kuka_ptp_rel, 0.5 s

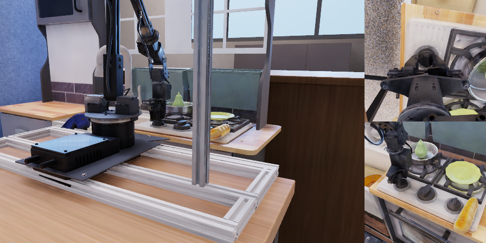R joints 15 6 39 2 44 95, 244 69 30, 0 -1 -100, 99 14 0, 26. Camera -412 -408 191, 84 50 -21, 52 -86 0

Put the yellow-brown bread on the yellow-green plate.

PTP_REL {A1 -0.04, A2 0.33, A3 0.66, A4 0.07, A5 -0.54, A6 0.01}
GRIP(27.5)
